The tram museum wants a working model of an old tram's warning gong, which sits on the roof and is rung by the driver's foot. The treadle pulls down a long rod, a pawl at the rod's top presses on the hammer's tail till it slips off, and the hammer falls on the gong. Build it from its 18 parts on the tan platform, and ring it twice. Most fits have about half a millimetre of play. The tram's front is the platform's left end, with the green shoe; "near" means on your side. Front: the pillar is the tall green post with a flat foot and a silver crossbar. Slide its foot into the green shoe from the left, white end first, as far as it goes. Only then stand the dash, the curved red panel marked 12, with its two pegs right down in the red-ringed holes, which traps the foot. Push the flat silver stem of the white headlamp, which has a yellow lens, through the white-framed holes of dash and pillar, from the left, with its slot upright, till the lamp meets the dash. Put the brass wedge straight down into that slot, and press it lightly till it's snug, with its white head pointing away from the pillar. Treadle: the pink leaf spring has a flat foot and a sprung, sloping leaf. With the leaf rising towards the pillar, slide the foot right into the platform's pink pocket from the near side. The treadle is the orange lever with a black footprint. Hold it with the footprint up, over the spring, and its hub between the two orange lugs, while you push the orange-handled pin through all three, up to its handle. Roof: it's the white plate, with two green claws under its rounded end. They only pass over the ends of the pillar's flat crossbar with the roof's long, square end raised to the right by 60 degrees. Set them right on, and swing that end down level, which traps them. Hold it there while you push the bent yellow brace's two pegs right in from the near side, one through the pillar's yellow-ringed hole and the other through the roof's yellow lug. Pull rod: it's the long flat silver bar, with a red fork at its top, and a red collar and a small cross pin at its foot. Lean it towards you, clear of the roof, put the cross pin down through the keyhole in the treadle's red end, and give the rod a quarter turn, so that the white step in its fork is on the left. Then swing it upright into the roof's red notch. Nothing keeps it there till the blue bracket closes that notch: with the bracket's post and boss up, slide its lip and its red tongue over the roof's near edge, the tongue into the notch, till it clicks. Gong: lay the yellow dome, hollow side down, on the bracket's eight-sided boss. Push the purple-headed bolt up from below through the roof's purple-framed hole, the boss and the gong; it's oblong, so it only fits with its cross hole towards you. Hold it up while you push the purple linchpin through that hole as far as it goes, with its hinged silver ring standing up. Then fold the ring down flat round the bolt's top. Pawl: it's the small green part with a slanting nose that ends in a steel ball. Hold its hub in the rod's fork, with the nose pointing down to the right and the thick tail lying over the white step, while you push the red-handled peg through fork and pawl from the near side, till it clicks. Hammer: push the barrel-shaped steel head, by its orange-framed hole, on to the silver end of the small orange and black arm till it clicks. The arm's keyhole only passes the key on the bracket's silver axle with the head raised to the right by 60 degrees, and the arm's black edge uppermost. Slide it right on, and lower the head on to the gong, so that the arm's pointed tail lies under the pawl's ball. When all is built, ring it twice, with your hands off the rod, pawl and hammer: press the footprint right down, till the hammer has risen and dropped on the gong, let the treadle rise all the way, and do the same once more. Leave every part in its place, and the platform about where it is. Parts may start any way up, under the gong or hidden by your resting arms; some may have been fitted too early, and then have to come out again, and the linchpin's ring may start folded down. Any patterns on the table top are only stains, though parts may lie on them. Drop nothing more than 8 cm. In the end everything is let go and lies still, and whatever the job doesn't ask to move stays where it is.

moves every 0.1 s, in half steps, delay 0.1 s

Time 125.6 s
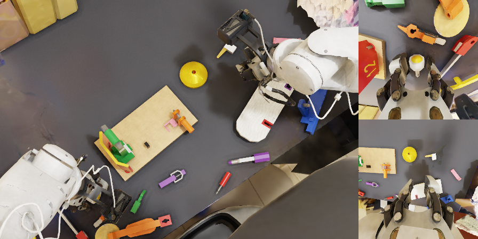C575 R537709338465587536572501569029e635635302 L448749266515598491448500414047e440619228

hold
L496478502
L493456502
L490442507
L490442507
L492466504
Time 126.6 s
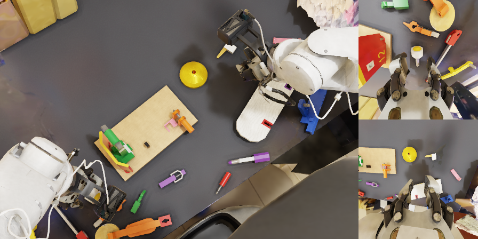C575 R537709338465587536572501569029e635635302 L446738267515598491448500414047e440611225

hold
L503500500506500512506
L505500496515500524506
L518496493516500525500
L518494493515500526500
L515496496509500514500
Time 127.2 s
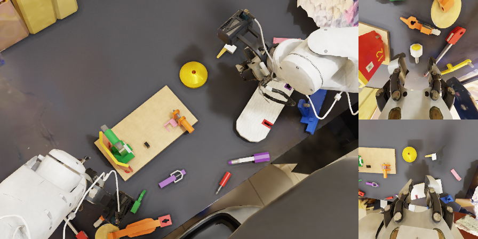C575 R537709338465587536572501569029e635635302 L446738267495600503449500414052e440608224

L512498497
hold
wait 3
L502506501500500500495
L502512501500500500495
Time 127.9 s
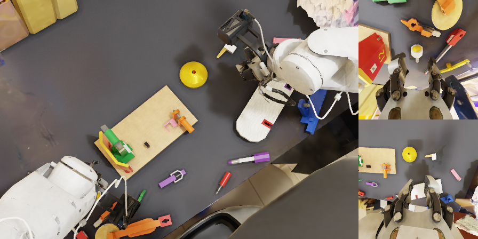C575 R537709338465587536572501569029e635635302 L447738266494600504449500414051e441607224

L502514501
L502514501
L499514502
L499514502
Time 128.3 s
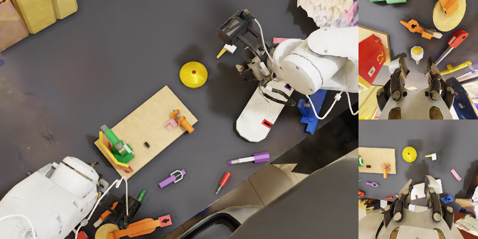C575 R537709338465587536572501569029e635635302 L448740266494600504449501414048e441609225

L499514502
L500516500
L500514500
L497514500500502503500
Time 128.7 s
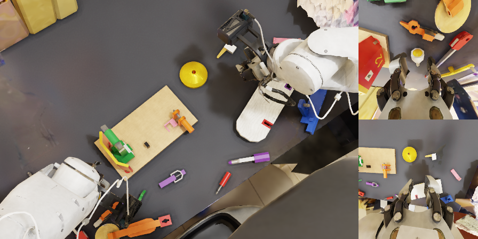C575 R537709338465587536572501569029e635635302 L448743267494600504449501414048e441611226

L497516500
L498514499
L498514499
L497516500
